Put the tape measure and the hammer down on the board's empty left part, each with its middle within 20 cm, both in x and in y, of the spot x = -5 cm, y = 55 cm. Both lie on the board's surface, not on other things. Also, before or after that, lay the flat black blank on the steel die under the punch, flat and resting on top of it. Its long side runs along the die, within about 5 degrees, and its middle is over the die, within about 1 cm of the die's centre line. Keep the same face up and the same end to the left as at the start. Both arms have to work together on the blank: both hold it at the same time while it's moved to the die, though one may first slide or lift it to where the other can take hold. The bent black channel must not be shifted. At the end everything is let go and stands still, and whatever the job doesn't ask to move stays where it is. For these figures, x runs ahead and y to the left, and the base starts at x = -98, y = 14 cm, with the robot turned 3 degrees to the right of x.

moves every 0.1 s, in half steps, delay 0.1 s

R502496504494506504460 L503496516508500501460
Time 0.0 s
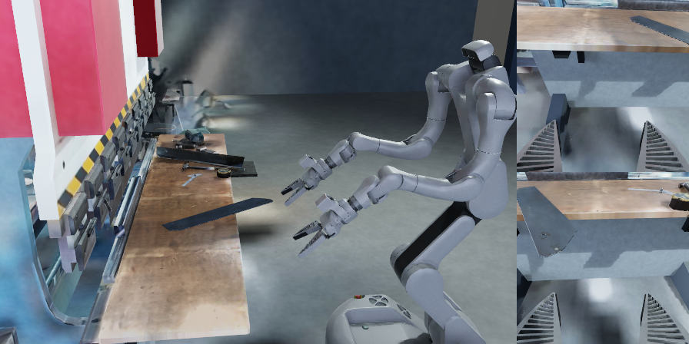C520 R525717762424564493491501600119e673658764 L534717651424564495491498600118e681658652 E500530

R501492510486512505460 L506490531518498501460
R505490514477518508460 L510486553530498500460
R507486515473522510473 L513484565536498501473
R509488515471522510481 L513480571536498503481
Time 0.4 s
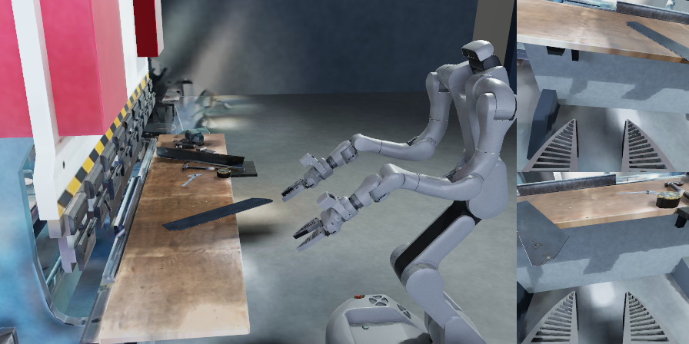C520 R525715765420559494502514599052e676658760 L535713659423563505490480597051e682659655 E500530

R507486513469522510500 L515482571536498503500
R507486517469524512500 L515482571538498501500
R507486517471524512500e529500486 L515482569538498501500e515504519
R509488517471524510500e529502494 L515478571538500501500e517502515
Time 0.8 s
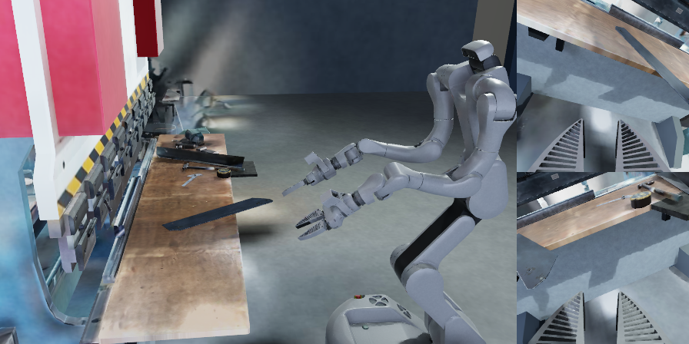C520 R526712768415552495514533593047e680657755 L537709671422560518489458590047e685660661 E500530

R508488525473524510500 L516486559534498501500
R508488525471524510500 L515482565536498501500
R509486521471524510500 L515480571538498503500
R507486519471524512500e524500496 L513480569538498503500e523502512
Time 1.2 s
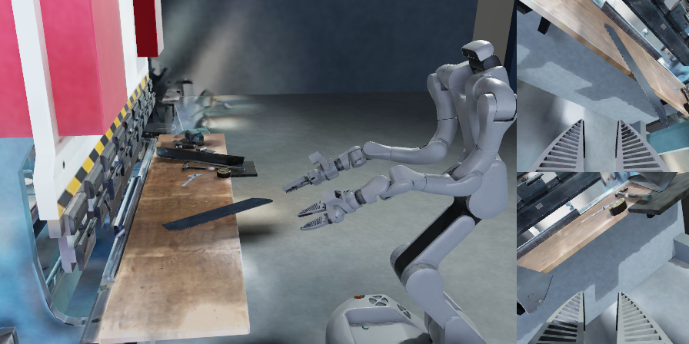C520 R527709772411546500526551582047e684656751 L539705683421552531488437577047e688660666 E500530

R507486521471524512500e526504504 L513480569538498501500e524502504
R512494527473522510500 L516490555534496499500
R510490525473522510500 L514486557534496501500
R509490521471524510500 L513480565536496503500e523500512
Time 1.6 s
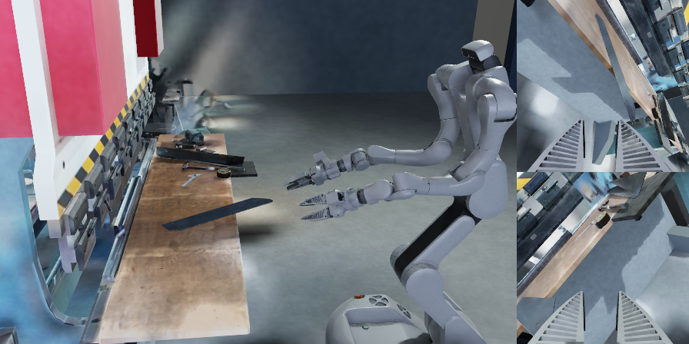C520 R528706777408538506533568565047e688656749 L542701697420542542488419558047e692661669 E500530

R507488519469524510500e514498495 L511478565538498503500e524502504
R507488521469524510500e518502503 L516494553534496499500
R510492529475524508500 L514486557536496501500
R510490523473524510500 L511478565538496503500e520500507
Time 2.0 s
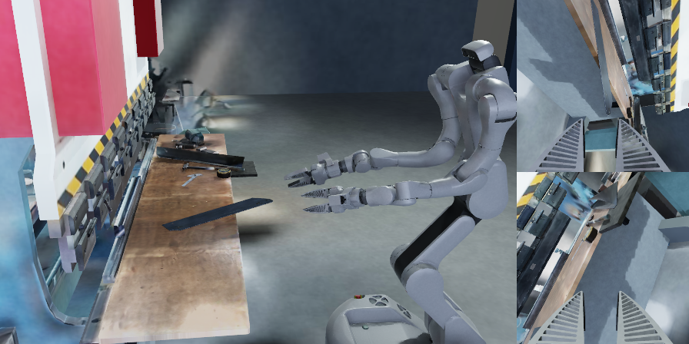C520 R529703781407534514536582544047e690654747 L544696710418529550489407535047e696661672 E500530

R509490517471522510500e507494488 L512482559536498501500e516502495
R507496515481514507500e511506511 L510502529518498499500
R505498514488512505500 L508498527516498499500
R505498516486514505500 L506490533520498501500
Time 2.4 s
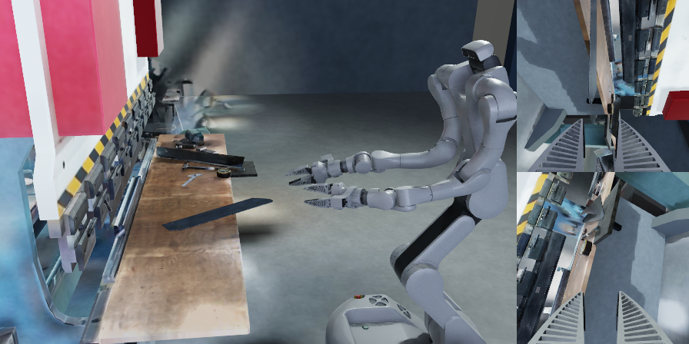C520 R530701785407531521536590525047e691654745 L546693720417517553489402515047e698660673 E500530

R503494510484512505500e506504506 L505488534522498502500e507502482
R503494510488510505500e509510521 L504492524516498501500e508504471
R505494516488512505500 L506514500
R507496519482516505500 L502510496
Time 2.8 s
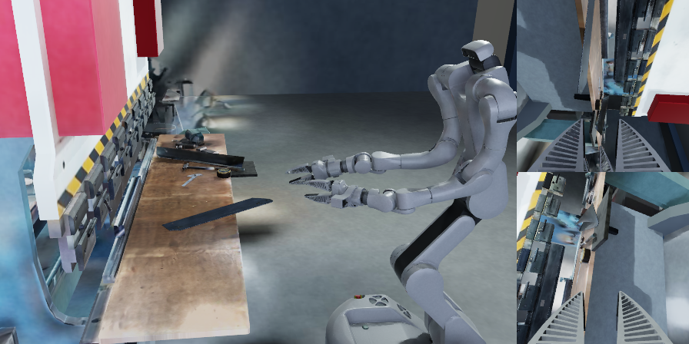C520 R531699787408530525534593514047e691654745 L547690726417509554491400503047e699661671 E500530

R505492512481516507500 Le502502472
R501492510490510505500e507510521 Le501504464
R501496508492508503500e510516533 L501514490
R505498518492508503500 L500510494
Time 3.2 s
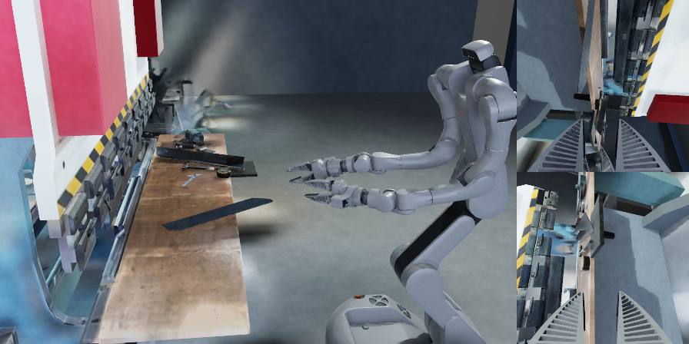C520 R531698788409529530531595501047e691653744 L547690726417509554491400503047e699661667 E500530

R505498514488510503500
R503496510488510505500 L502500504e499502464
R503492512490510505500e503510520 Le499502460
R501496508494506504500e504512526 L499512486
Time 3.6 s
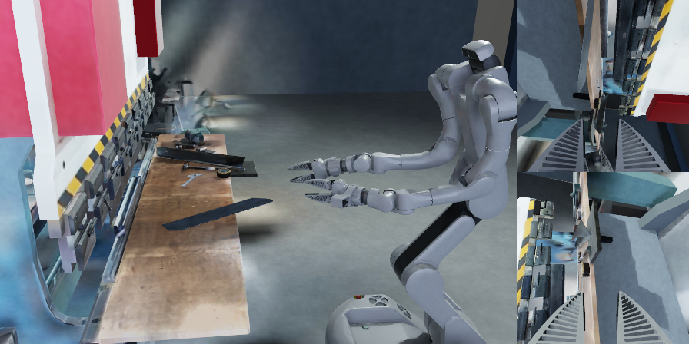C520 R532697790410529533528596492047e692654745 L547690726417509555491400502047e699661665 E500530

R501500510
R500500504 L502498504
L502498504
hold
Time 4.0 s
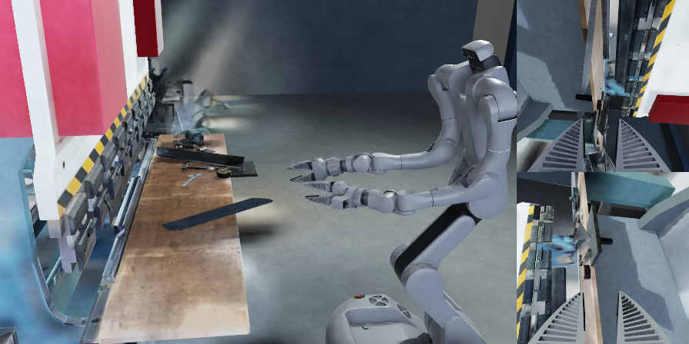C520 R532697791411529534527596491047e692655748 L547691726417510554490401503047e699661663 E500530

hold
hold
hold
hold
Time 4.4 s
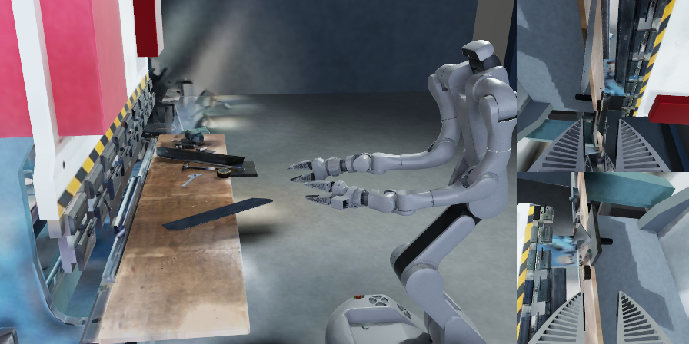C520 R532697791411529534527596490047e692655748 L547691726416510554490401503047e699661662 E500530

B503504499
B505509499
B508513499
B510516499
B511518500
B512518500
B512519499
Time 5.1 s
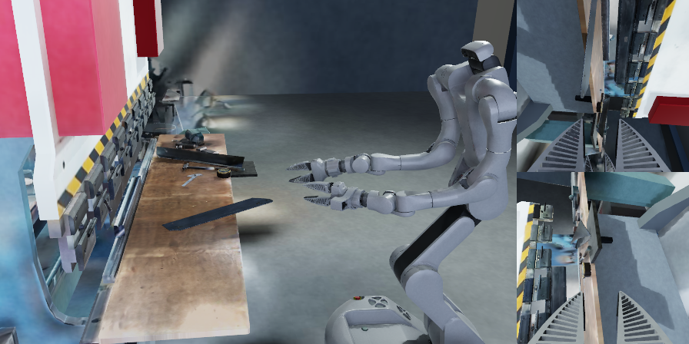C520 R531697788411529534527596490047e690655745 L546691722416510554490401503047e697661659 E500530

B512519499
B513519500
B513519500
B513519499
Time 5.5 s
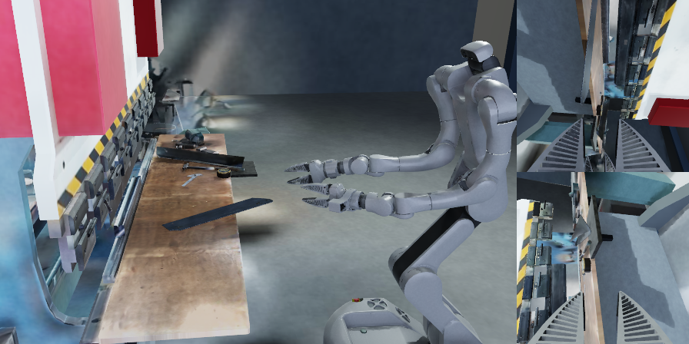C520 R528697784411529534527596490047e688655741 L543691718416510554490401503047e695661655 E500530

B512519499
B512519499
B512519499
B512519499
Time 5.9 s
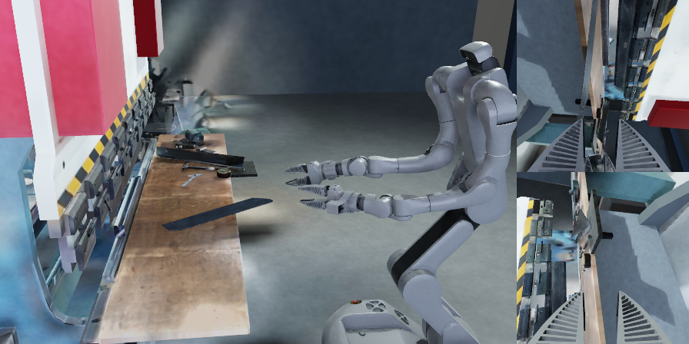C520 R526697779411529534527596490047e686655736 L541691714417510554490401503047e693661650 E500530

B513519499
B513519499
B513519499
B512519499
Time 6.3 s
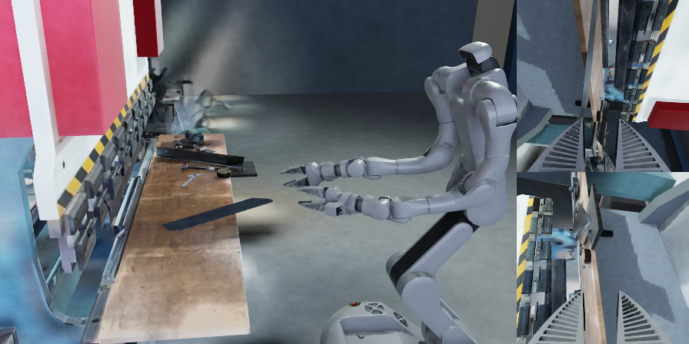C520 R524697775411529534527596490047e684655732 L539691710417510554490401503047e690661646 E500530

B512519499
B512519499
B512519499
B513519499
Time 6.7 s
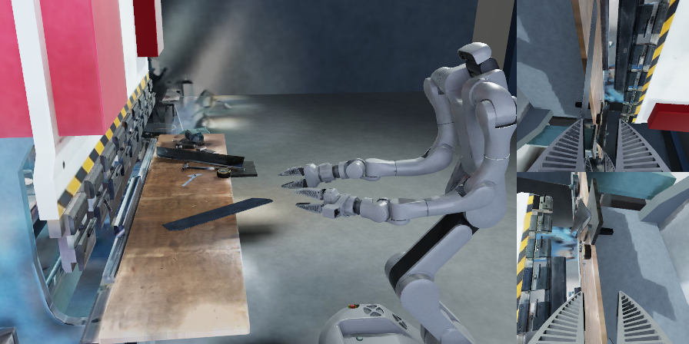C520 R522697771411529535527596490047e681655728 L536691705417510554490401503047e688661642 E500530

B513519499
B513519499
B512519499
B512519499
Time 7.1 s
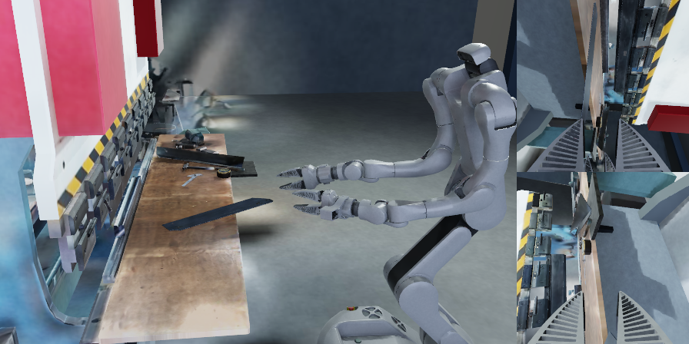C520 R519697767411529535527596490047e679655723 L534691701417510555490401503047e685661637 E500530

B512518499
B512518499
B513518499
B513519499
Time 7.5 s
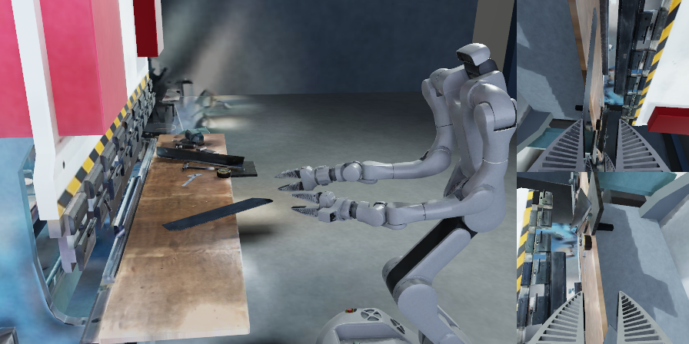C520 R517697763411529535527596490047e677655719 L532691697417510555490401503047e683661633 E500530

B513519499
B512519500
B512519499
B512519499
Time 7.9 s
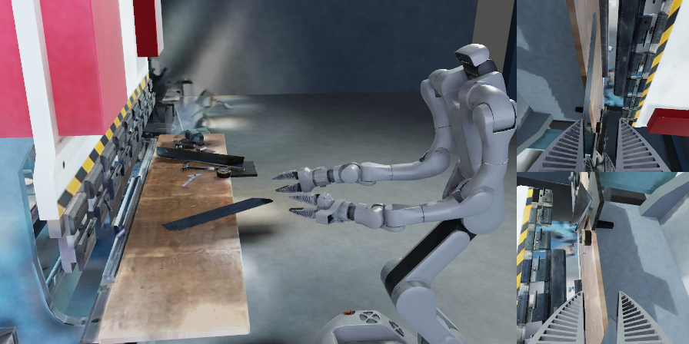C520 R515697759411529535527596490047e674655715 L529691693417510555490401503047e681661629 E500530

B512519499
B513519499
B513519499
B513519499
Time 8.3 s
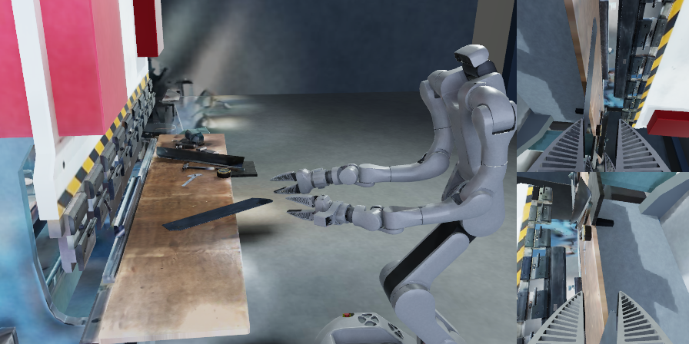C520 R513697755411529535527596490047e672655710 L527691689417510555490401503047e678661624 E500530

B512519499
B512519499
B512519499
B512519499
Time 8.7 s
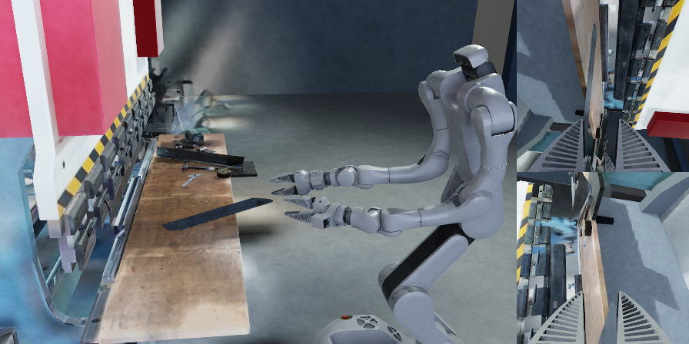C520 R510697750411529535527596490047e670655706 L525691685417510555490401503047e676661620 E500530

B513519499
B513519499
B513519499
B512519499
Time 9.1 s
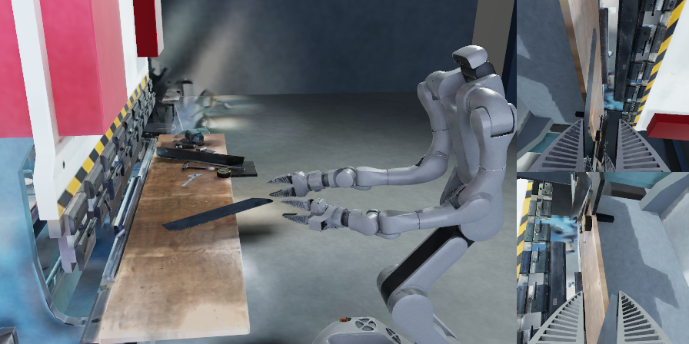C520 R508697746411529535527596490047e668655702 L522691681417510555490401503047e674661616 E500530

B512519499
B512519499
B512519499
B512519499
